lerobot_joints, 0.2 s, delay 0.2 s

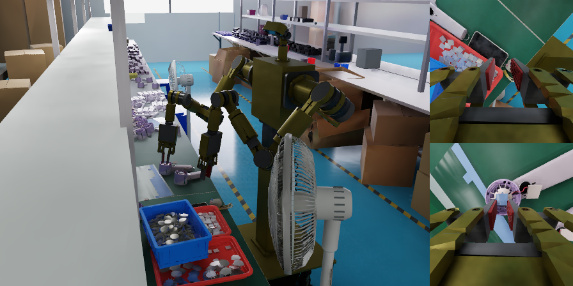R joints -57 94 -132 90 14 -112 -17, 519 -253 78, 14 -1 -99, -88 46 -13, 17. L joints -127 -96 142 -107 -30 122 -8, 436 162 160, 11 -12 -99, -87 -50 -3, 27. Camera 949 1676 891, -32 -88 -34, -94 34 0
{"right_j1.pos": -57.1, "right_j2.pos": 94.3, "right_j3.pos": -132.2, "right_j4.pos": 90.4, "right_j5.pos": 14.2, "right_j6.pos": -111.6, "right_j7.pos": -17.0, "right_grip.pos": 21, "left_j1.pos": -127.2, "left_j2.pos": -96.1, "left_j3.pos": 141.8, "left_j4.pos": -106.6, "left_j5.pos": -29.7, "left_j6.pos": 121.5, "left_j7.pos": -8.2, "left_grip.pos": 33}

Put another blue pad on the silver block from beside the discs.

{"right_j1.pos": -57.1, "right_j2.pos": 94.3, "right_j3.pos": -132.2, "right_j4.pos": 90.4, "right_j5.pos": 14.2, "right_j6.pos": -111.6, "right_j7.pos": -17.0, "right_grip.pos": 31, "left_j1.pos": -127.2, "left_j2.pos": -96.1, "left_j3.pos": 141.8, "left_j4.pos": -106.6, "left_j5.pos": -29.7, "left_j6.pos": 121.5, "left_j7.pos": -8.2, "left_grip.pos": 33}
